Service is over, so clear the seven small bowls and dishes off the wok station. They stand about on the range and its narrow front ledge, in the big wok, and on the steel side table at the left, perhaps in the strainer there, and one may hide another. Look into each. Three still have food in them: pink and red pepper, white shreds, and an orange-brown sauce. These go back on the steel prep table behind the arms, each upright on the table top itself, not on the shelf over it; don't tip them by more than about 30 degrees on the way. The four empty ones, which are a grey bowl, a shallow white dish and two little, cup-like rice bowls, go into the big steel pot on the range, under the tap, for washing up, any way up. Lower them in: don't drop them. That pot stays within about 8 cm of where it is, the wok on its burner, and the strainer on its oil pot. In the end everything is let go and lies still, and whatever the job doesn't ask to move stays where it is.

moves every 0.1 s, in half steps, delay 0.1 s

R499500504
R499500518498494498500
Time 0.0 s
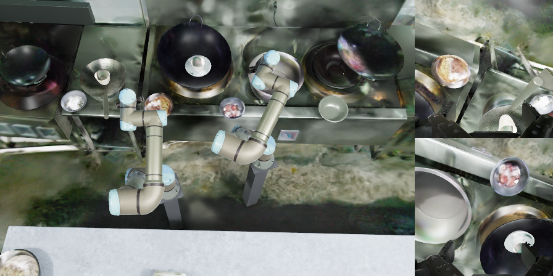C561 R571939598486589544404499471087 L396937539485588544406501466088

R498500540497486495500
R495500564495476491500
R487506585494470489500
R478516608492464487500
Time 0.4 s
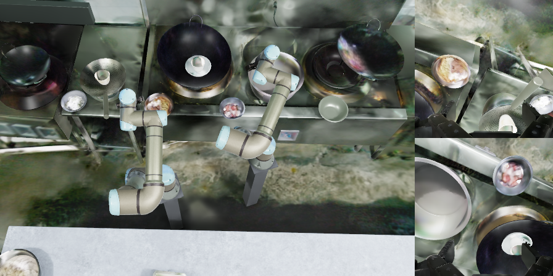C561 R570939606485590540408501462087 L396937539485588544406501466088

R463530628490460484500
R444548643490454482500
R421568654491450480500
R398590659493448481500
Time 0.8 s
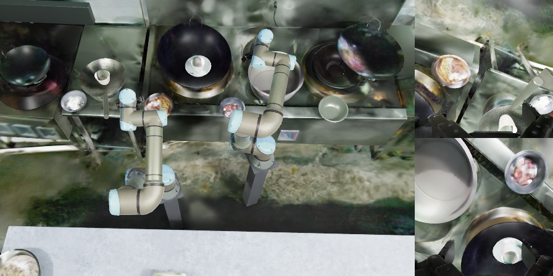C561 R563946629485594531421507439087 L396937539485588544406501466088

R374612657493446479500
R353634646493446479500
R333650631493446479500
R320664611493448479500
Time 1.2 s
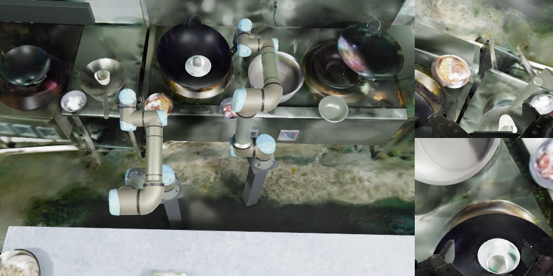C561 R540966657488597522447512416087 L396937539485588544406501466088

R315672588495448479500
R319674562497452481500
R330668540496456483500
R347652522498464486500
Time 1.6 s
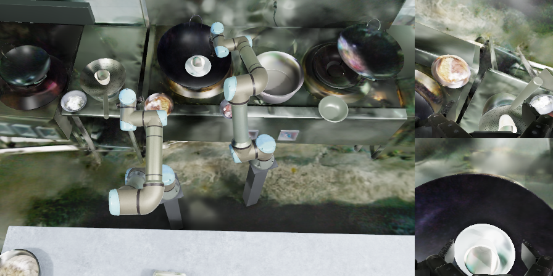C561 R507996672495599516477515404087 L396937539485588544406501466088

R374630508498470488500
R407600500499478492500
R444564498499486494500
R474528500500494498500
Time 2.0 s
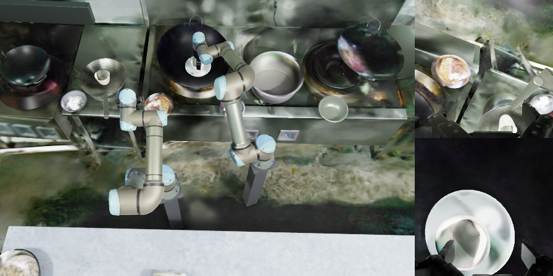C561 R486999673499599514496514401087 L396937539485588544406501466088

R492506499
hold
hold
hold
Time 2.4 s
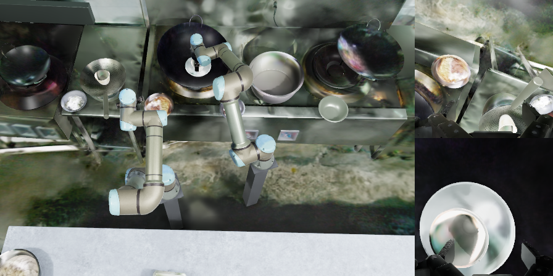C561 R484999673499599514497514401087 L396937539485588544406501466088

hold
R501518506504500501500
R504552513510500499500
R506568513512500500500
R507550507508500499500
R502518500
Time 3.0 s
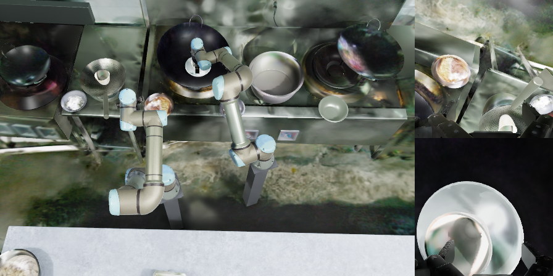C561 R485999675499598520497520402087 L396937539485588544406501466088

R500504500
hold
hold
hold
R500502500498500500460
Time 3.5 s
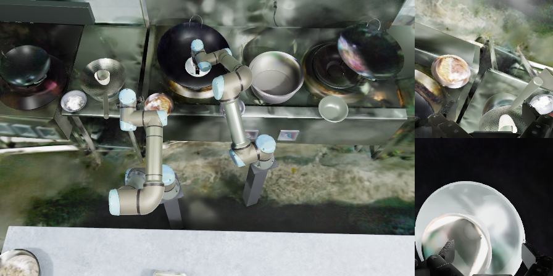C561 R485999675499598521497521402087 L396937539485588544406501466088

R500502500498500500460
R500500500500500500460
R500500500500500500460
R500500500500500500460
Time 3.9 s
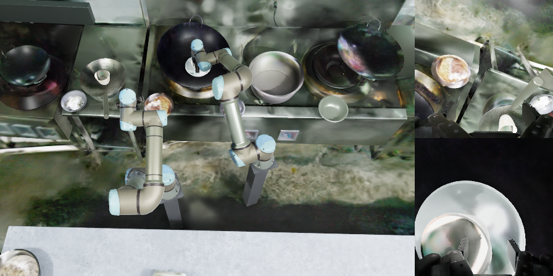C561 R485999675499598520497520402050 L396937539485588544406501466088

R500498500500500500460
R500500500500500500469
R500500500500500500485
R500498500500500500492
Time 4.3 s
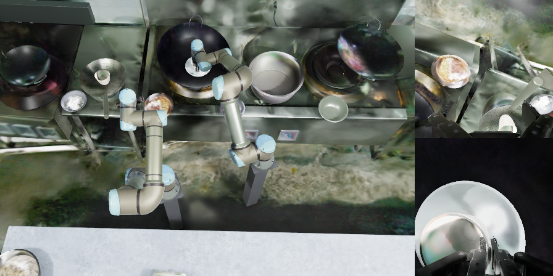C561 R485999675499598520497520402008 L396937539485588544406501466088

R500498500500500500492
R500498500500500500492
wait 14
R500480500
R500460500
R525428506498512500492
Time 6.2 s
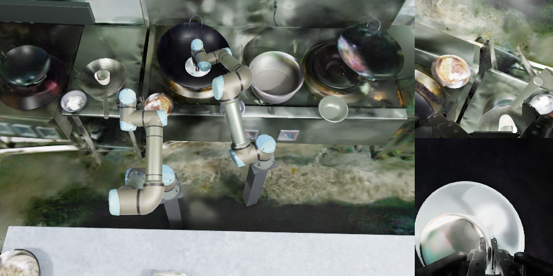C561 R485999675499598520497520402008 L396937539485588544406501466088

R549412509496524499492
R577400515496536499492
R583402516498538498492
R588404517498538498492
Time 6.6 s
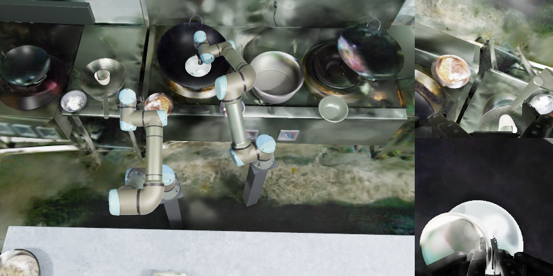C561 R494999676502598518483518403008 L396937539485588544406501466088

R588404517500538500492
R589404515500538500492
R589406515500538500492
R588404517498538500492
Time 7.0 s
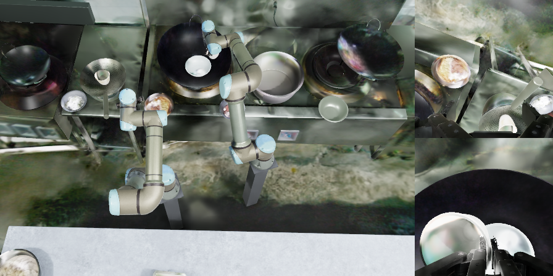C561 R509995679507598516460518410008 L396937539485588544406501466088

R588406517500538500492
R557438510500526500492
R526474504500512500492
hold
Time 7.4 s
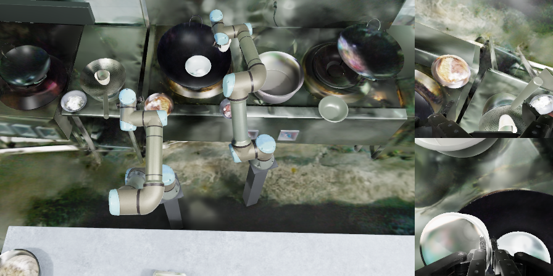C561 R522980682510598514443518420008 L396937539485588544406501466088

hold
R500506500
R500506500
R500504500
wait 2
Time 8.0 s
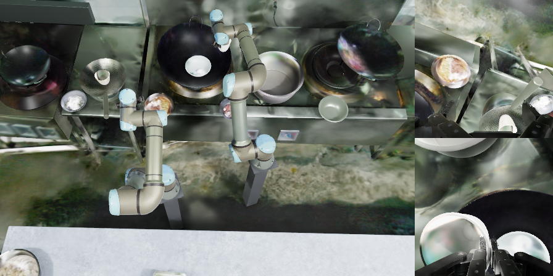C561 R522980682510598514443517420008 L396937539485588544406501466088

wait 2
R539506508500508500492
R642520523502532500492
R773538530504562501492
R719524520504552501492
R757530498504560501492
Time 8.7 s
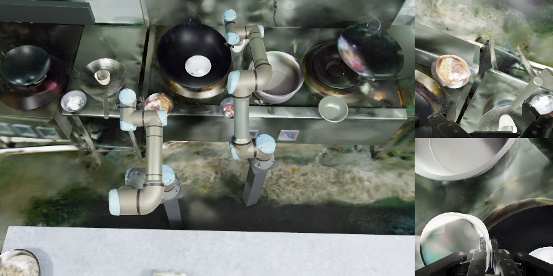C561 R551985685513598512426518435008 L396937539485588544406501466088

R779534470506566503492
R753530469504560501492
R696522458504548501492
R626514466502532500492
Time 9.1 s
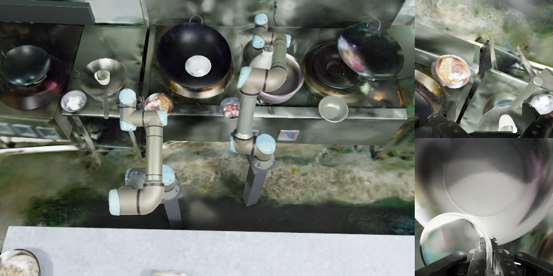C561 R594991681516598509408518465008 L396937539485588544406501466088

R612514468502528500492
R525498492502506500492
R498494500
R500494500
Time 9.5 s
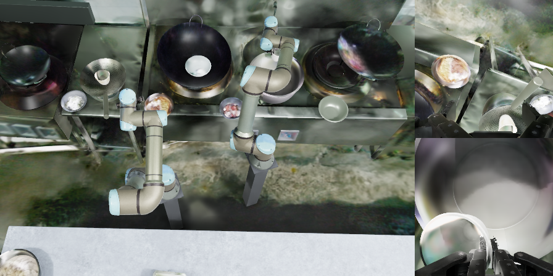C561 R609994677516598508404518477008 L396937539485588544406501466088

R500496500
R500496500
hold
hold
hold
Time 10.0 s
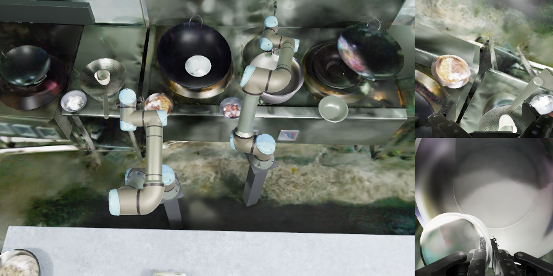C561 R609993677516598508404518477008 L396937539485588544406501466088

hold
R501526504
R502590510
R504670513
R501720504
R497712492
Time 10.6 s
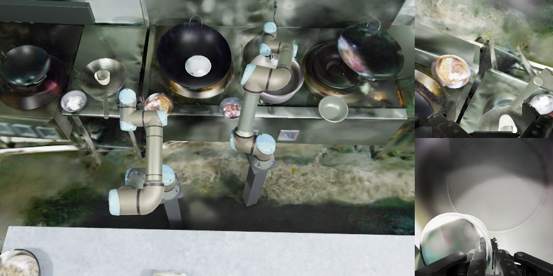C561 R609999679517598509404518477008 L396937539485588544406501466088

R496652485
R498574490
R499522496
R500504500
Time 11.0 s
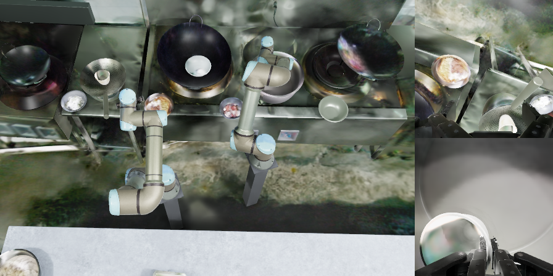C561 R609999677516598509404518477008 L396937539485588544406501466088

R500504500
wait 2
R500504500
R500506500
R500506500
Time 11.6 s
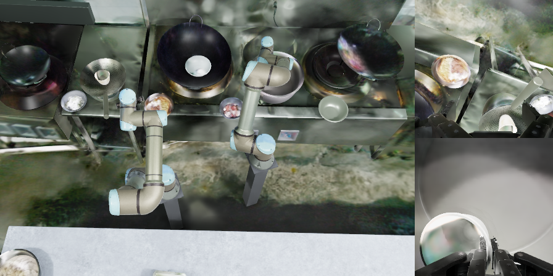C561 R609999677516598508404518477008 L396937539485588544406501466088

R500506500
R500506500
R500508500
R500506498
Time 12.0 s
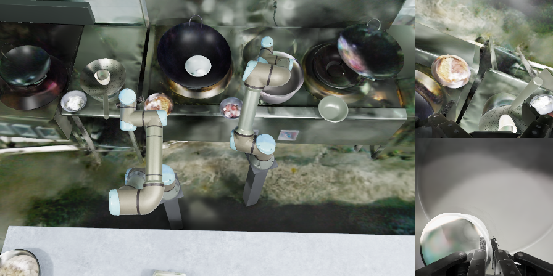C561 R609999678516598509404518477008 L396937539485588544406501466088

R500506498
R500500500
hold
hold
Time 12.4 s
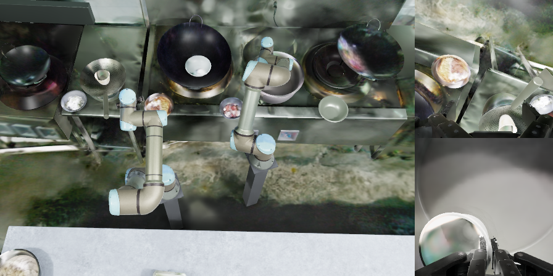C561 R609999678517598509404518477008 L396937539485588544406501466088

hold
hold
R500500500500500500521
R500500500500500500521
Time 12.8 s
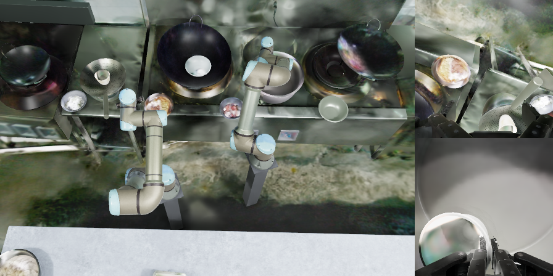C561 R609999678516598508404518477008 L396937539485588544406501466088

R500496500500500500521
R498494500500500500511
R496476497
R492458497
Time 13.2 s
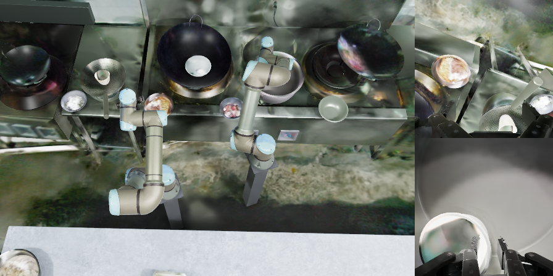C561 R609999678516598508404518477028 L396937539485588544406501466088

R486424500502508500500
R481404503502516500500
R458394510502518500500
R437404513500514500500
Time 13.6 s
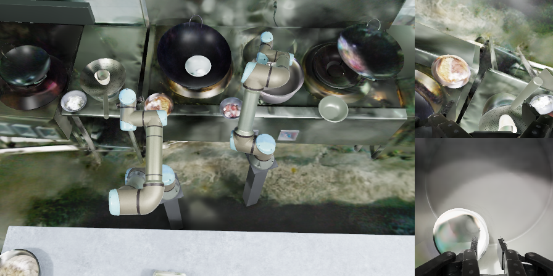C561 R606999678517598508403518483028 L396937539485588544406501466088

R421410515500512500500
R421410515500512498500
R421410515500512498500
R421410517500512500500
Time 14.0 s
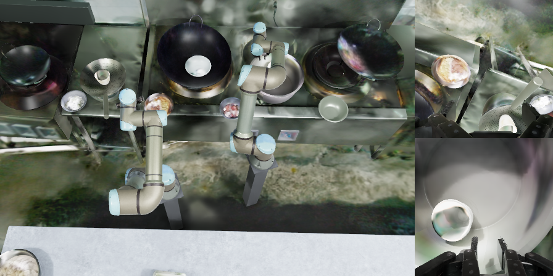C561 R593999680518598506402518491028 L396937539485588544406501466088

R423410517500514500500
R423410517502514500500
R421412517502504500500
R421416515500494500500
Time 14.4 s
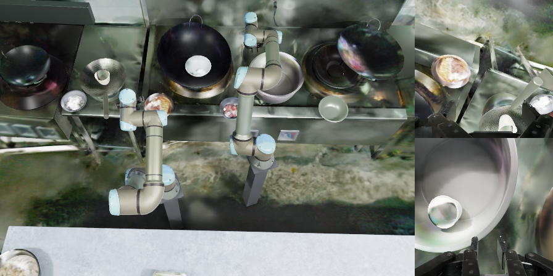C561 R579991683518598505402518499028 L396937539485588544406501466088

R448446511500492500500
R477478505
hold
hold
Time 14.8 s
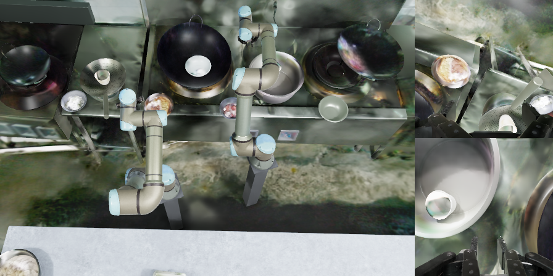C561 R571982685518598506402518496028 L396937539485588544406501466088

R479510503498496498500
R417536514499486494500
R329572523500468486500
R243608519503454478500
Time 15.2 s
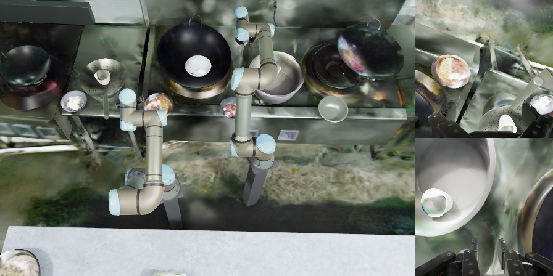C561 R562986686520598506403521491028 L396937539485588544406501466088

R313578507503466482500
R283590488505462482500
R246602465507456481500
R267594464505460482500
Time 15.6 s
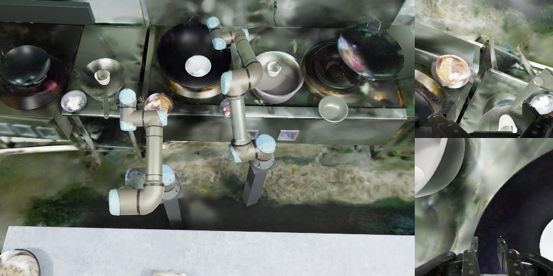C561 R524999687529595514411532468028 L396937539485588544406501466088

R282590442507464483500
R289588424509464483500
R310580430508468487500
R363560439506476489500
